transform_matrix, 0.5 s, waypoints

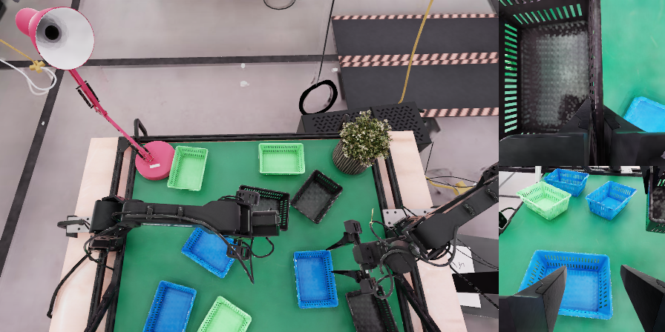R -82 -202 152, -9 82 -56, 99 12 1, 52. L 25 25 129, 21 -18 -96, -95 18 -24, 2. Camera -145 17 967, 38 0 -92, -2 -100 -1
right matrix: -0.077 0.993 -0.089 -0.082 0.557 0.117 0.822 -0.202 0.827 0.014 -0.562 0.152; gripper: 0.052
left matrix: -0.215 -0.954 0.210 0.025 -0.968 0.178 -0.179 0.025 0.133 -0.241 -0.961 0.129; gripper: 0.002

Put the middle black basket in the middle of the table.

right matrix: -0.108 0.994 -0.034 -0.140 0.786 0.107 0.609 -0.191 0.609 0.039 -0.792 0.131; gripper: 0.038
left matrix: -0.458 -0.876 0.151 0.023 -0.879 0.421 -0.225 0.031 0.133 -0.235 -0.963 0.126; gripper: 0.000
